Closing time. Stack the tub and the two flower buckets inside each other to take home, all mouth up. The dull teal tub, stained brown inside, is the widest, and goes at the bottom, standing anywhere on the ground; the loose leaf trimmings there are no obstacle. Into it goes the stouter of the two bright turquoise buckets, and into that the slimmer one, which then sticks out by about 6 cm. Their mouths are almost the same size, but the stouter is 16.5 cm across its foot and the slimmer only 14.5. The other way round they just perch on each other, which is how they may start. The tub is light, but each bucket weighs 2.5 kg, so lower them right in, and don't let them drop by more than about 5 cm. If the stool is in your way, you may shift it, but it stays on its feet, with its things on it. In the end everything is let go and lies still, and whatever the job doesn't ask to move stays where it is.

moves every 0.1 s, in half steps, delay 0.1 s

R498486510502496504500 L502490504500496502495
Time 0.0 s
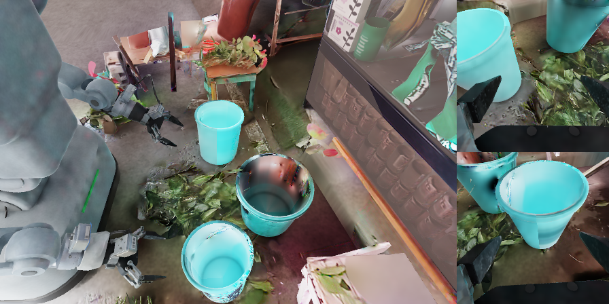C550 R462681309580558515519500402102e319606275 L456681418582557491489501401102e310606436

R493472518504492508500 L504478510498492502495
R498452536506486510491 L513468527496488504483
R500448548507484514491 L516472543496484506486e507506512
R506450544508486508493 L518472541498486502491e511506521
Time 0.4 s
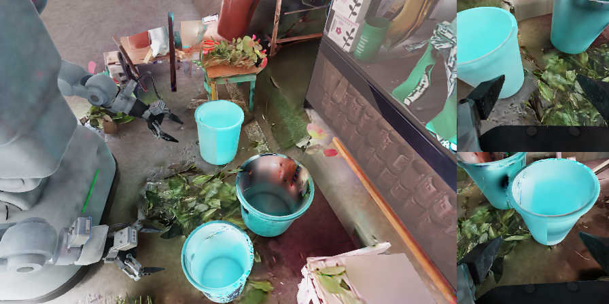C550 R460676315573564522525505403098e321605272 L457678422580560496496498400090e309607435

R516458549506488506491 L518478539498488502484
R517472561504488510493e549534474 L518484545496486506486
R521468567506488506495e559538471 L522484549496486504490
R523476569506488504493 L522484547496486502486e521512523
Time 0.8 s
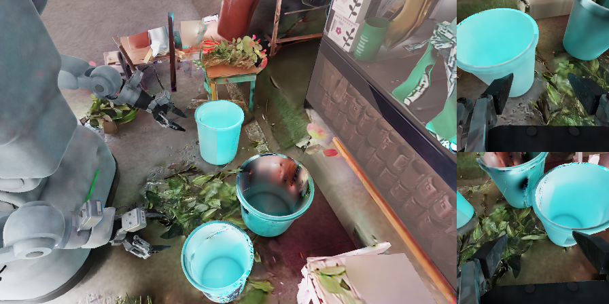C550 R462670325566568531532511406088e329610267 L460675430578563502506496400072e312609436

R525486571506490506494 L518488545498486504488e522510533
R527488569506490504500e624518408 L518490541500490504492
R525496565500488502494e628516424 L518490537496490502488
R527500569502492504495 L516492539496488502490e519510523
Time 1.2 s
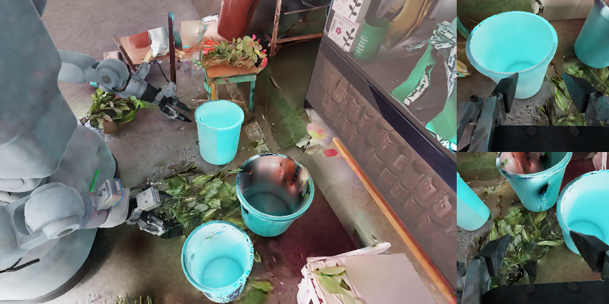C550 R467667339561570538538516409081e347616257 L463673438576565507515493401059e316612440

R527500567502492504500 L512496539498488502493e520504533
R529502565502492502494e601526491 L512498535498490502494
R529504565502492502495 L512498533496490504495
R527506563502494502500 L512498535498490504500e522504533
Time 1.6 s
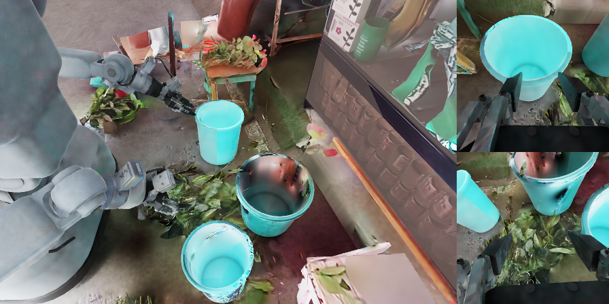C550 R472667352557571542541519411075e367621253 L465673445574567511523491403048e319614443

R529506565502496502495 L514496535498490502500e522494547
R529506567502496502495e583524526 L513498531498494502500
R529504563502494500500e577518526 L511498527498492502500
R529504563502494500495 L511498531498492502500
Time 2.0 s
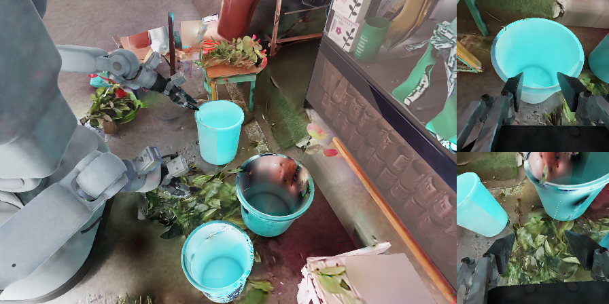C550 R477668365554571545544522413069e382627258 L468672452571569514529489405046e323614449

R529508567 L513500529496492502500e520488547
R527508563502498502500e568514537 L511500531498492502500e521480561
R527506563502496504500e573508533 L509500526500494502500
R531504564 L509502522498492502500
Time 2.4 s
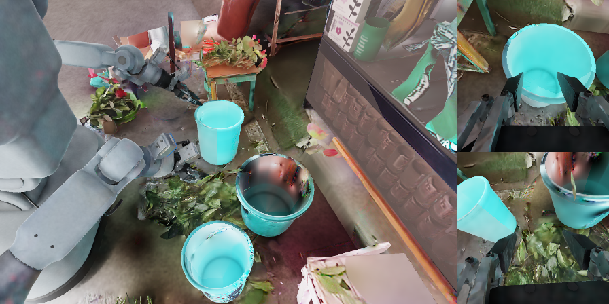C550 R483669380552571548546524414065e396631267 L470672458569570517535487407046e327613456

R529504565502496502500 L509500526498492502500e518488537
R525508563502496502493e564500537 L509498526496492502500e520476553
R529506563502496502493e573492533 L509500526498494502500
R529502563500496500495 L509502524498494502500
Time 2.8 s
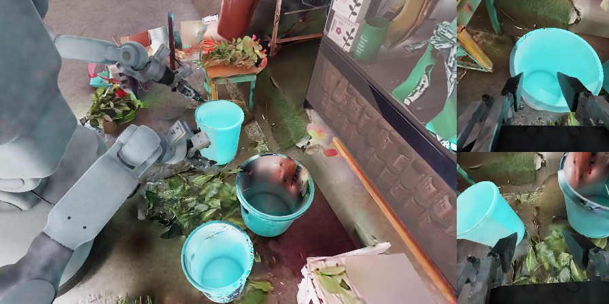C550 R488670391549571550547526416061e406632275 L472672462568571519540485410046e331612461

R527502563502498502495 L509500526498494502500e518482537
R525504565502496502500e562488543 L509500526498492502500e522472549
R525504561e570480535 L507502524500494502500
R531500562500496500500 L507504520498494502500
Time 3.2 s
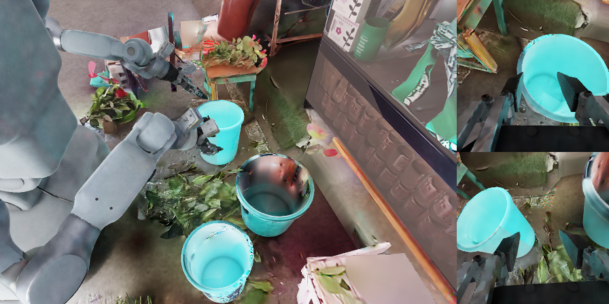C550 R492670405547571553549529418055e417632284 L473672467566572521545484412046e334609467

R527500567 L507500524498494502500e517484527
R525500563502498504500 L509498524498494500500e518476535
R523502563502496504494e562470543 L507500524498494502500
R527500561500496502494e570462537 L503506520496494502500
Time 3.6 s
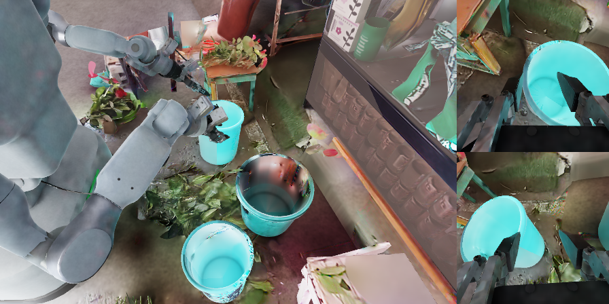C550 R497669418544571555550531419054e426629294 L475672471565573522548483414046e337607471

R529496555498496500500 L507500520498494500500
R516498537 L505500514e513482525
R513500529e537472516 L506500510e515478529
R511502529500498502500e545464514 L501502512500498502500
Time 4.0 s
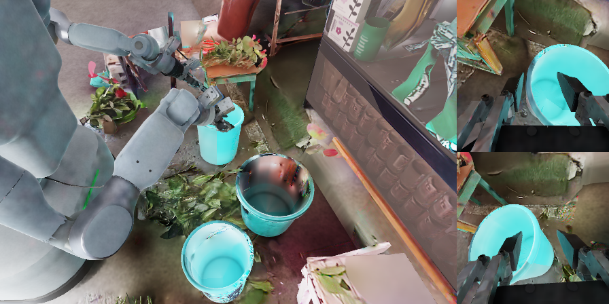C550 R501669428543571556551532420050e435624301 L476671474564573523551481416046e339606473

R515496529 L500504508
R513498523 L504500508
R507500520e532470509 L502500508500498500500e507488514
R505498518502500502500e538464504 L502500508e509486516
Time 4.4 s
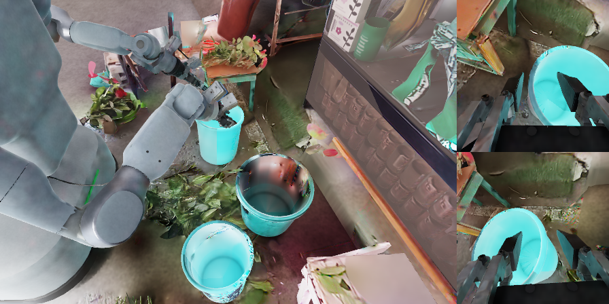C550 R503668434541571557552533421050e441620305 L477672476563574523553481417046e340605475

R510498510 L500502506
R510500510 L498504504498498502500
R505500514e526474509 L500504504
R505500514500498500500e530468505 L502500506
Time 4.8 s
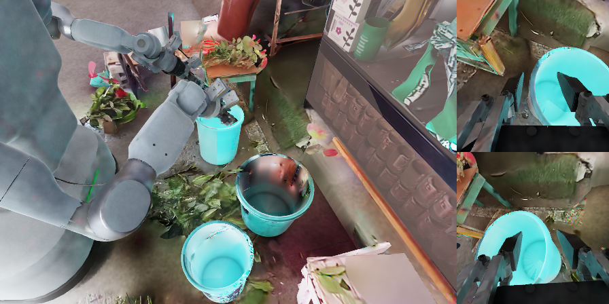C550 R504668436541571557551534421050e446615306 L477672477563574523553481418046e341603477

R508500504
hold
hold
hold
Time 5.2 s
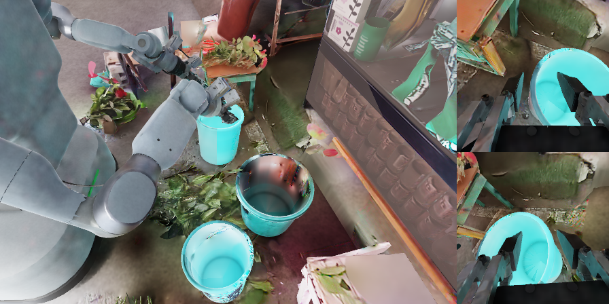C550 R504668437541571557552533422050e449612307 L477672477562574524554481418046e341603476

hold
R502524500 L502524498
R502550500 L504548496
R498566496 L500562496
R496560496 L498554498
R498546498 L498544498
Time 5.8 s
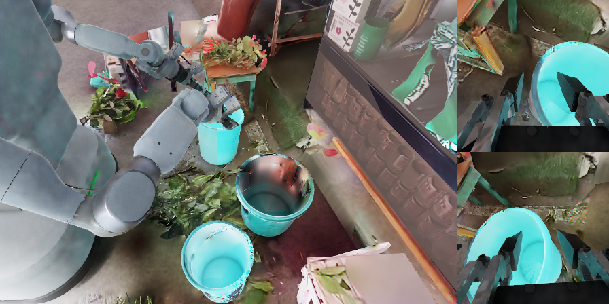C550 R505676438541571558553533422050e448613308 L478680477563574523553481418046e343606475

R498538498 L500534498
R498526500 L500524498
R496522502e504496506 L500518498
R496518504e504496506 L500516496
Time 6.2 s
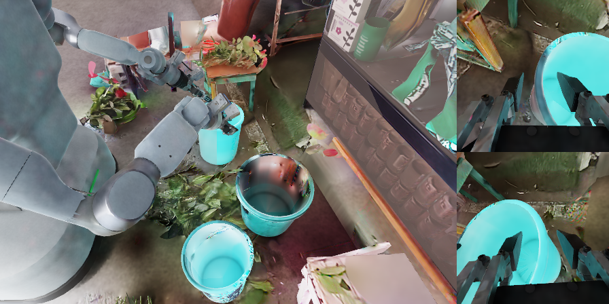C550 R504683438541571557552534422050e447614309 L478687477562575523554481418046e344608474

R498518502 L502516496
R498516504 L502516496
R496516504 L502516496
R494516504 L500516496
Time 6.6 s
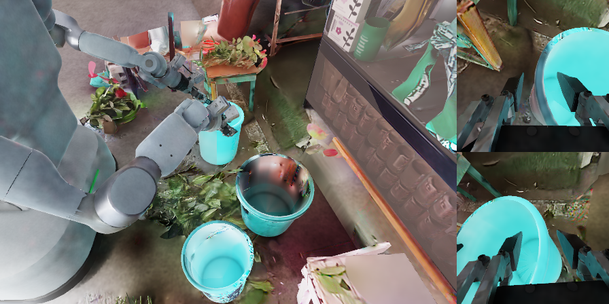C550 R504686439541571557552533422050e447614310 L478689476562575523554481418046e344609474

R496510500500500500460 L500508498500498500460
R498504498500500500460 L498500498500498500460
R498502498500500500462 L500498498500500500466
R496500502502500502480 L500498498500500500485
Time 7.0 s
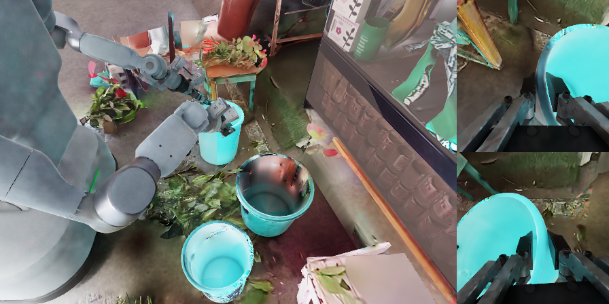C550 R504687439541571557552533421020e446615311 L478691476562575524554481418014e344610473

R496498502502500502482 L502498496500500500488
R496498502500498500482 L502498496500502500488
R496498502500498500482 L502498496500502498488
R496498502
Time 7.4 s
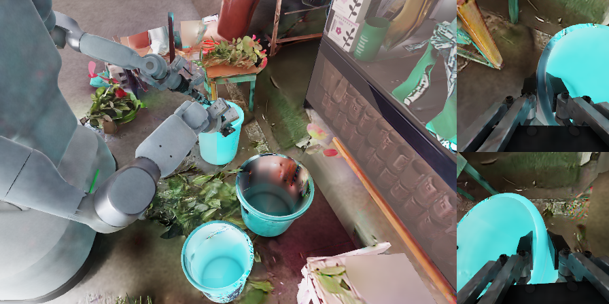C550 R504687438541571557552533421020e446615311 L478691476562575524554482418013e344610473

R496498502
R496500502
R496500502
R496486502 L500486498
R496472502 L502472498
R500450502502502500490 L506450498
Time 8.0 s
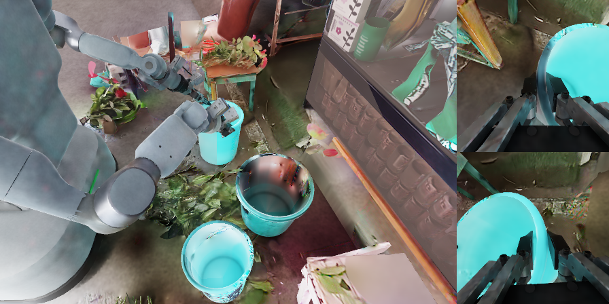C550 R503687438540572557552533421019e447614310 L477690476562575524554481418013e344609473

R506428502 L516430501502504498490
R518400497504506496484 L534404496502506494490
R528384491506508496484 L549388490502506492490
R535374482506510496485 L559378479502508492490
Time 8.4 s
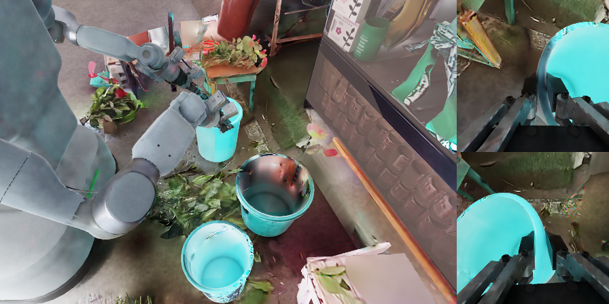C550 R503677434541574554549532419016e448613306 L477681473560577521552482416013e345606476

R539370474506510496486 L565370473502510492490
R541364472508510494486 L568366469502512490490e560468547
R539364472508510494486 L568366469502512490490e567452555
R537368472506510496490e531454475 L566370469504510492490
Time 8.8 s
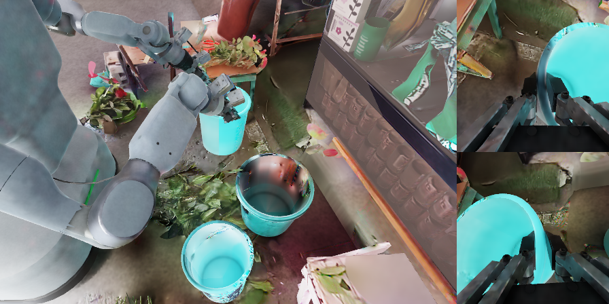C550 R509658426545573551543532416015e451608299 L486660467561577516546482413013e354602483

R537370470506510496490e533446476 L564374467504510492490
R540372464506512494490 L566378459502512492490e582446542
R540376458506512494490 L568382451502514492490e590438542
R540394448506512496490 L567400443502514492490
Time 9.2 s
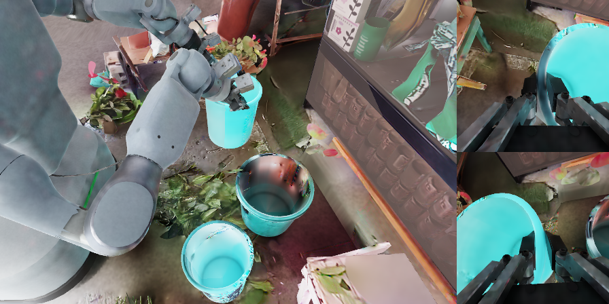C550 R516639416549573547536532412015e456600293 L496640459562577512539483409013e369595490

R541408438506512496490e514456453 L567414431500514492490
R537430438506512494490e508460448 L561438431498512494490e589508490
R535442444504510494490 L557454435498510494490e580498492
R526454455504508496490 L549464444500508496490
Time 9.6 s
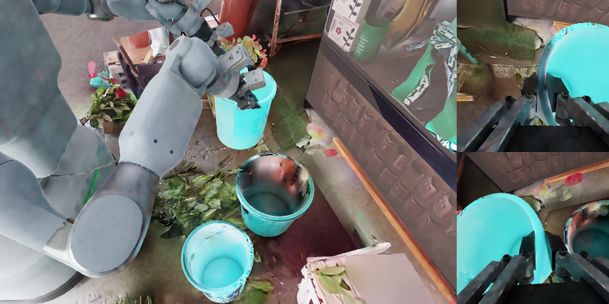C550 R523627401553573543528533410015e457594284 L507629446564576507530483406013e386595490

R526462453506508496490 L547472442500508496490
R526466449506508494490 L549476438498508494490e565502483
R524468451506508496490 L547480440498508496490e561488489
R524470453506508496490 L545480442500508496490
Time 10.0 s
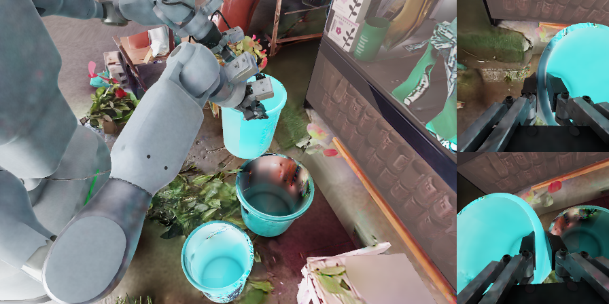C550 R528626388556573539522532408015e455592276 L515627434565576504524484404013e399597486

R526470449506508496490 L547480438500510496490
R526472451506506496490 L545482438498510496490e559492479
R526470451506506496490 L545482440498508496490e559480485
R526470451506508496490 L547480438500508496490
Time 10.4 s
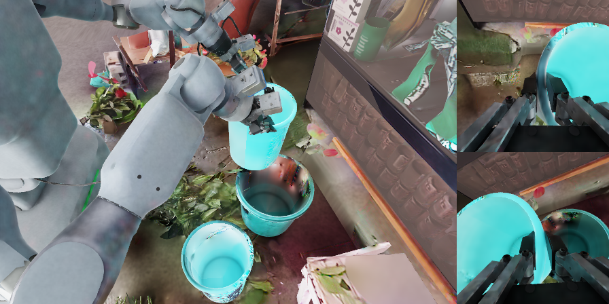C550 R532626375558573536516533407015e451591268 L522627422565576499518484403013e410597481

R526470451506508494490 L547480438498508496490
R528470453506508494490 L545482440498508496490e555482477
R526470453506508496490 L545482440498508496490e555470481
R526468457506508496490 L543480444498508496490
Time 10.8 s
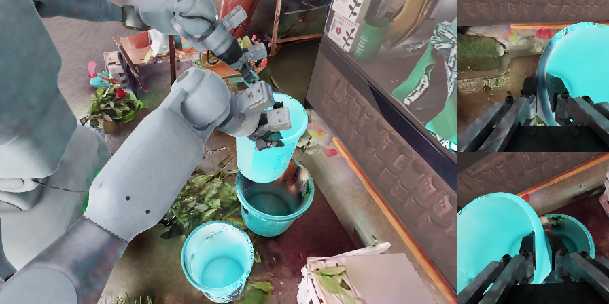C550 R536626363560573532510533406015e447590261 L529627410564576496512485402013e421595476

R521468477506504494490 L532480461498504496490
R519470485506502494490e495482482 L527480469498502496490e530470493
R517470485506502494490e497480482 L527480469498504496490e532458497
R519470483504504494490 L525478469498504496490
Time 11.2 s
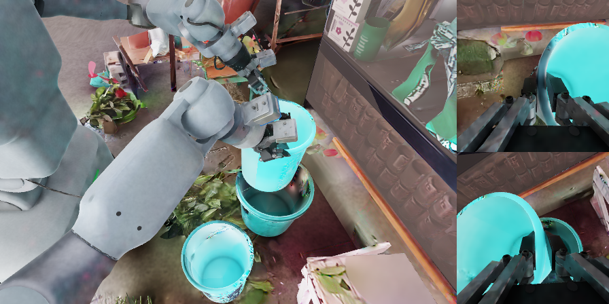C550 R539626355561573531507533406015e445589256 L534627402564576493508485402013e428592473

R516470491504504494490 L523478475
R516470493504502496490 L521480477498502496490e522470497
R516470495506502496490 L519478479e520462503
R516468497506502494490 L519476481
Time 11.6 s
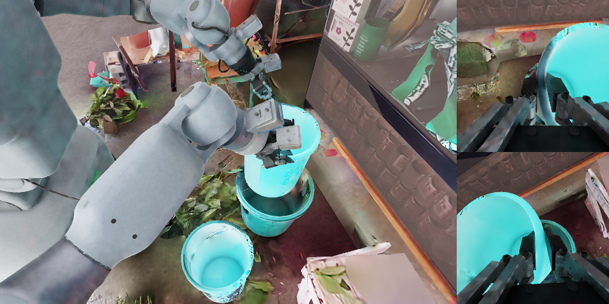C550 R540626351562573529505533406015e444587254 L536628398564577492506485401013e432587472

R516468497506502494490 L519476481498502496490
R514470497504502494490 L517478481
R514470501504502494490e502484494 L517478483e514470501
R514470505506500494490e504484494 L515478489e510470504
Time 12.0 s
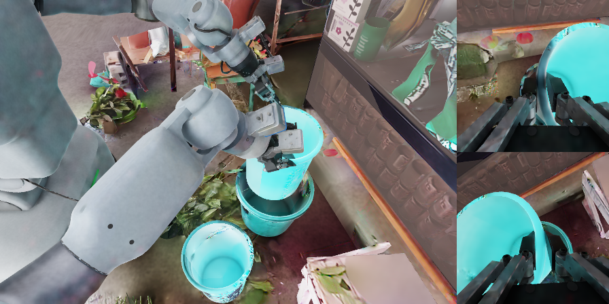C550 R541626348562573528504533406015e443587253 L538627396564577492505485401013e434585471

R512468509506500494490 L512476493498502494490
R512468511504500494490 L510476494498502494490
R510470510504500494490 L508478494
R510470510504500494490 L508478494
